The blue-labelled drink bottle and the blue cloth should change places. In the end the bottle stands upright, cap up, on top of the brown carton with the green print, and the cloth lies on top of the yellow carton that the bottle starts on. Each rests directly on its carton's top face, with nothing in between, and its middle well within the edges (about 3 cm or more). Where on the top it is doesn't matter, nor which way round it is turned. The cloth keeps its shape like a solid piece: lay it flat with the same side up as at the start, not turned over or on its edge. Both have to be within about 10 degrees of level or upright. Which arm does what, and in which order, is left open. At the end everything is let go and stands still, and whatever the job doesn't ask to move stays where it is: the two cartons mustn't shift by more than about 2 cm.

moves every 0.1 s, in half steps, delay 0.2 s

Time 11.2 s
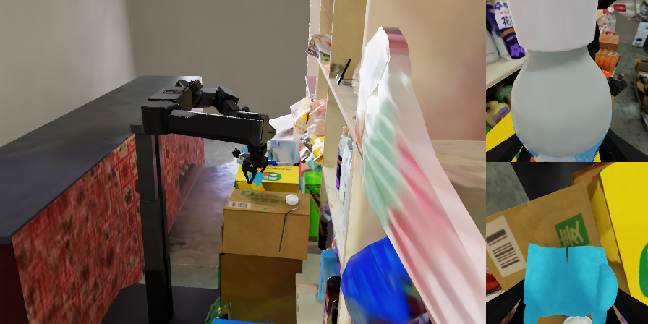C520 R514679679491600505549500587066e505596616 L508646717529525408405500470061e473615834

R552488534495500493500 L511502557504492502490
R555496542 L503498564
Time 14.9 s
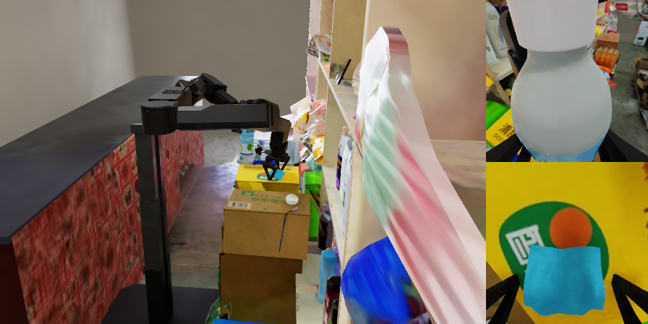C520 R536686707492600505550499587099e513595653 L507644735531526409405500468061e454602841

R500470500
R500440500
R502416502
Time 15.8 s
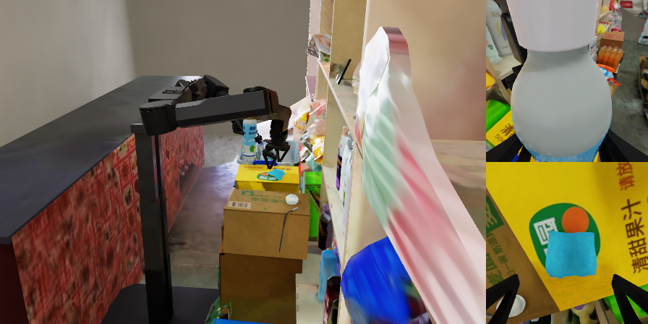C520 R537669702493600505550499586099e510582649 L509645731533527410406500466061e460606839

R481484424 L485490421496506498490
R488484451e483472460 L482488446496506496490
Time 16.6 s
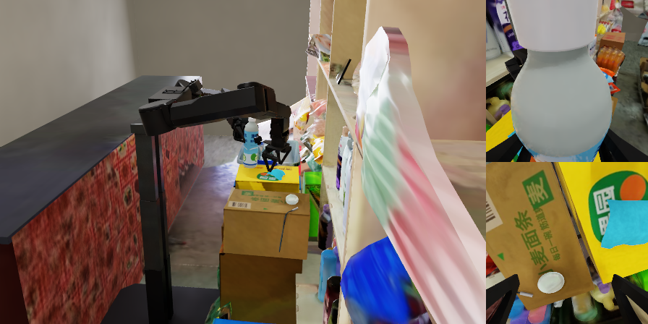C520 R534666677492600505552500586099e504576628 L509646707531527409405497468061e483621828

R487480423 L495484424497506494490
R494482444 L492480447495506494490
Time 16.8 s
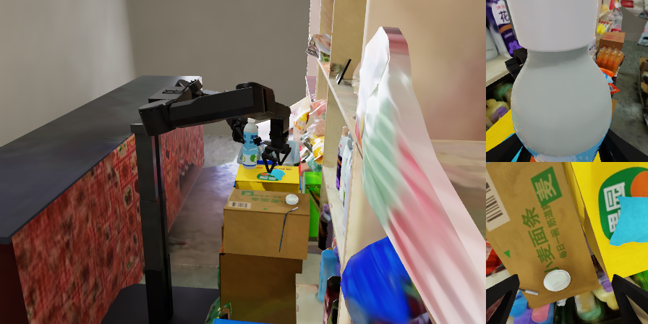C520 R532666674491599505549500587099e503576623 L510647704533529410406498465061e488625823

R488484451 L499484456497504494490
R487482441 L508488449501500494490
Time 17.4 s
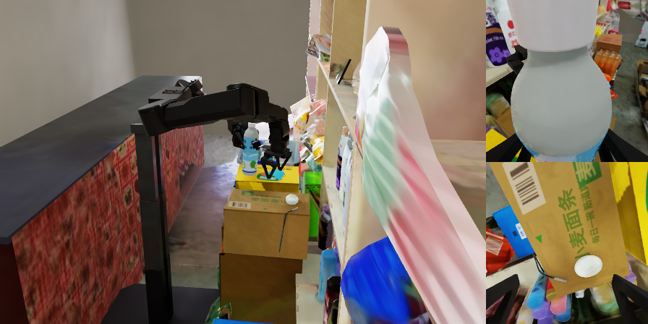C520 R531664654492600505552500586099e495574610 L508646686529526408405497469061e502634807

R485480423 L506492429497502492490e540528423
R492482445e466504450 L500488450497504494490e526520447
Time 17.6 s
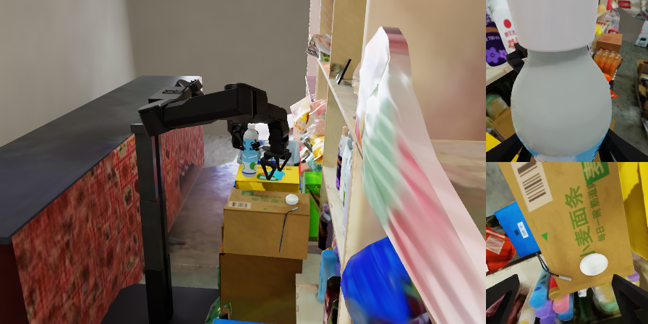C520 R530664650491600505549500587099e493573606 L510648683532528409406498466061e505636801

R489484453e467508453 L503512470
R487490453 L511538477
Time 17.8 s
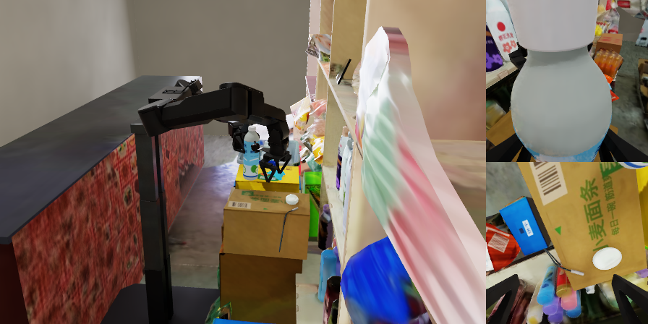C520 R530662642493600503551501586099e489572601 L509647675529527408405499469061e508638795

R481494436 L509552471
R486490449 L499542476
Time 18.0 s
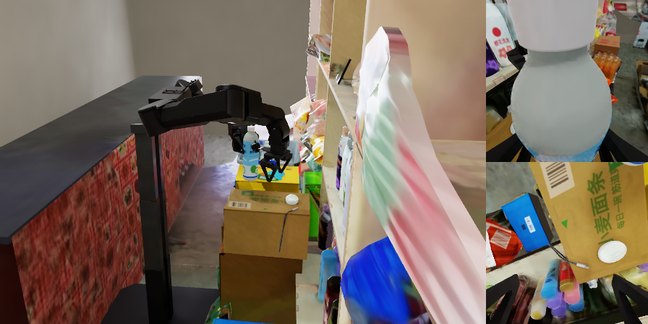C520 R529662638492600505549499587099e486573597 L511649674531525408405501468061e509640792

R496482480e478510470 L497528488
R496486498e487518477 L502526496
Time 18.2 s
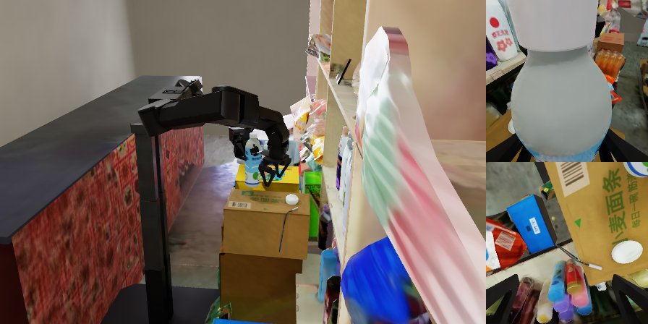C520 R528662632491600505551500586099e484573594 L511656671531528409405499468061e509643790

R491498511506500499500 L502528500
R487502506 L500526500
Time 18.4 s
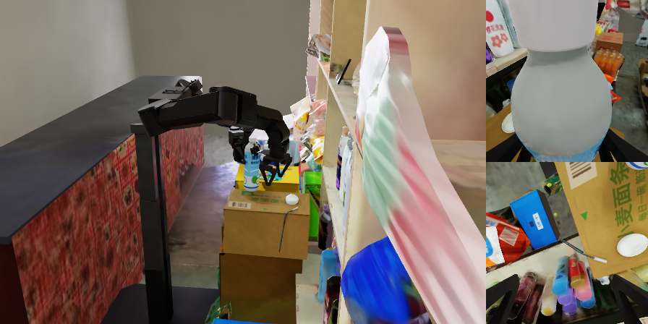C520 R529660631494600504550499587099e483574593 L511658671531526409405500468061e508644790

R490498503 L498520500
R493496505 L500514502
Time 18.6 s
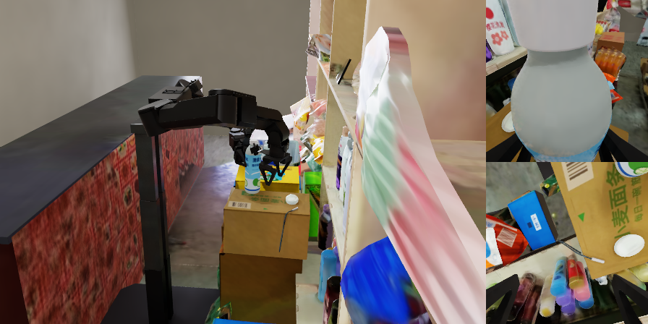C520 R529661631493600504550500586099e482575592 L511661671531527409405500468061e508645789

R494498503 L500510502
R496498502e497512490 L500512502
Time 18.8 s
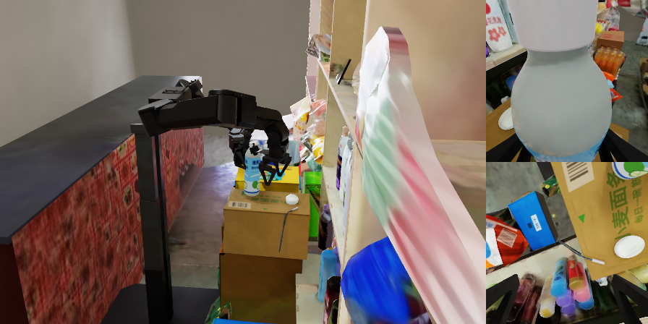C520 R528661631493600504550500587099e482575592 L511663670531527409405500468061e507646789

Re497512490 L500512502
L500510502
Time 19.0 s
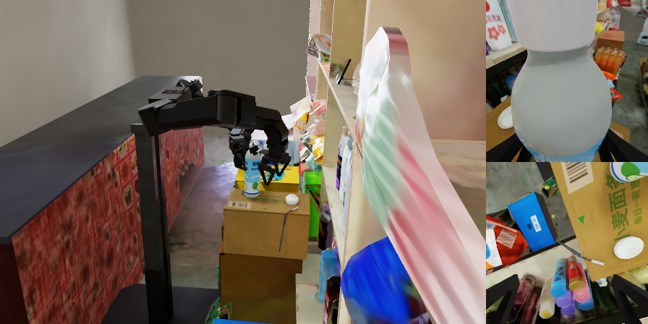C520 R528660632493600505550500586099e482575591 L511664670531526409405500468061e507647789

L500504502
hold
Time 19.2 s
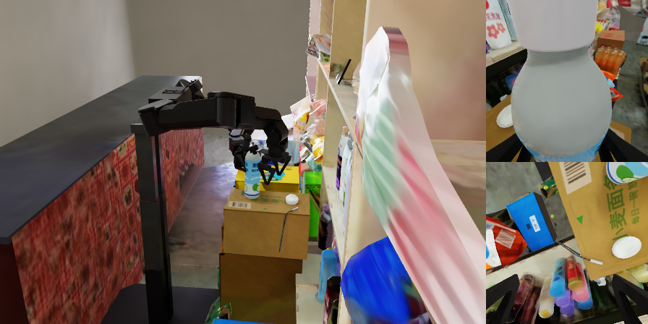C520 R528660632493600505550499587099e482576591 L511665670531526409405500468061e507647789

hold
hold
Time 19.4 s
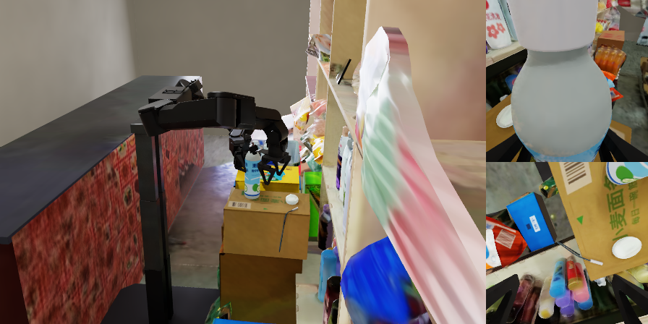C520 R528660632493600505550499587099e482576591 L511665670531526409405500468061e507647789

hold
hold
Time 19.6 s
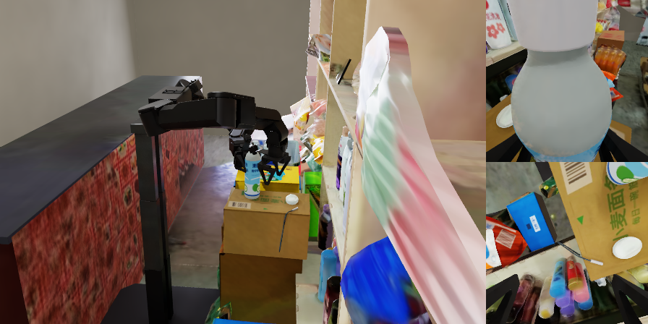C520 R528660632493600505550499587099e482576591 L511665670531526409405500468061e507647789

hold
hold
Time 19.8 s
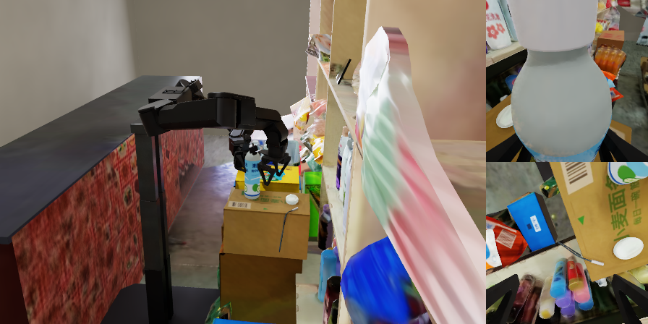C520 R528661632493600505550500587099e482576591 L511665670531526409405500468061e507647789

L500502502502500500540
L500500502502500500540
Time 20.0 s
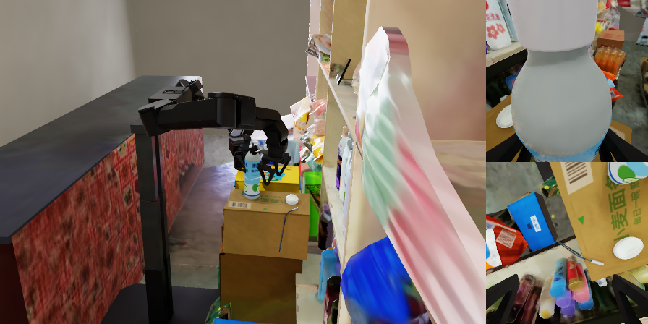C520 R528660632493600505550499587099e482576591 L511665670531526409405501468061e507648789

L500502502500500500530
L498500500500500500509
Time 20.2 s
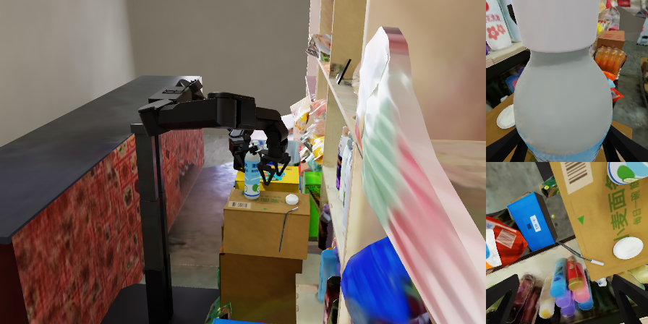C520 R528660632493600505550499587099e482576591 L511665670531526409405501468091e507648789

hold
hold
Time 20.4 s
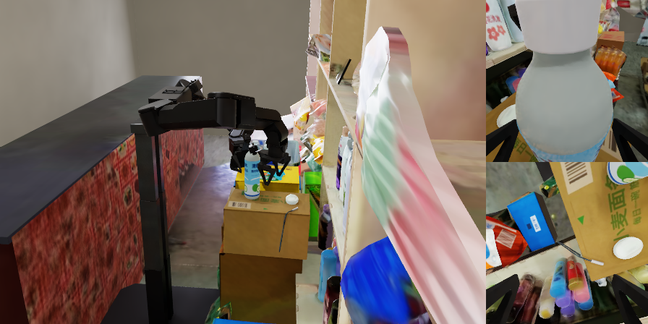C520 R528660632493600505550499587099e482576591 L511665670531525408405501468099e507648789

hold
L491492527
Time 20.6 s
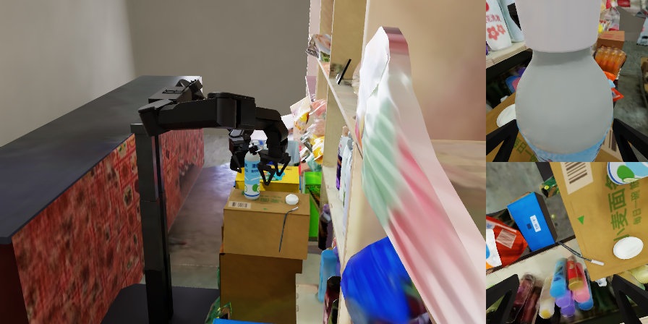C520 R528660632493600505550499587099e482576591 L511665670531526408405501468099e507648789

L482486552
L480482573
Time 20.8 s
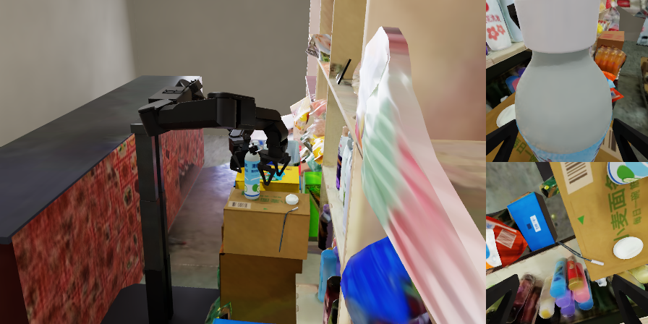C520 R528660632493600505550499587099e482576591 L510664671530525408405501469099e506647791

L478480575
L474476569
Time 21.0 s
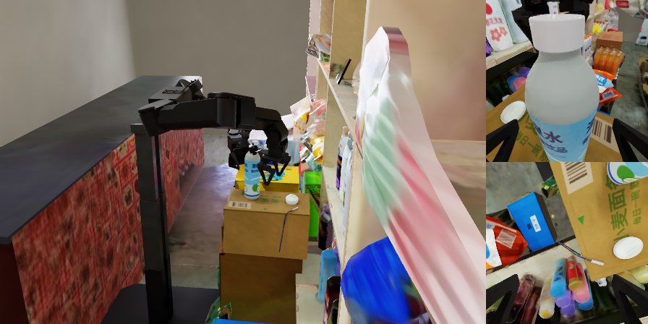C520 R528660632493600505550499587099e482576591 L508663678531526409405501468099e504645797

L483482546
L485470548500484502500
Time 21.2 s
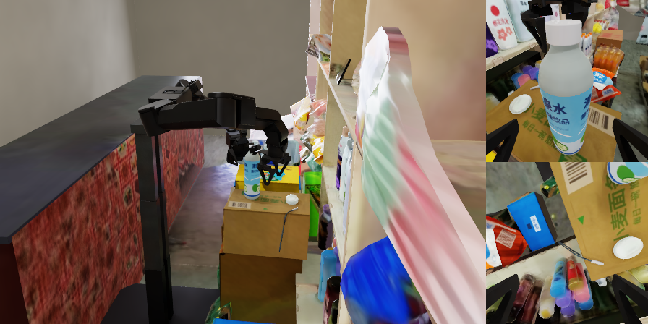C520 R528660632493600505550499587099e482576591 L506660685531526408405502469099e501642804

L481452561498468502500
L460430569494468503500
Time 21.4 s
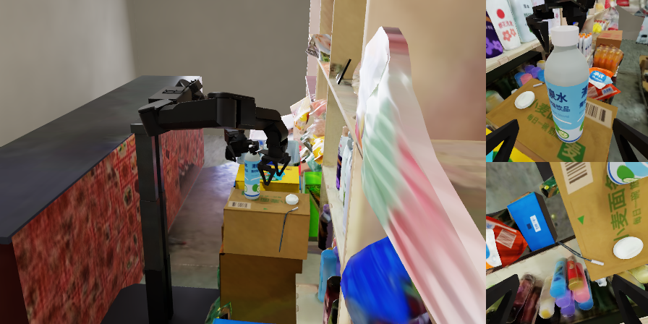C520 R528660632493600505550499587099e482576591 L507658689537527411407503462099e498641807

L457430567496468504500
L466458534496486504500
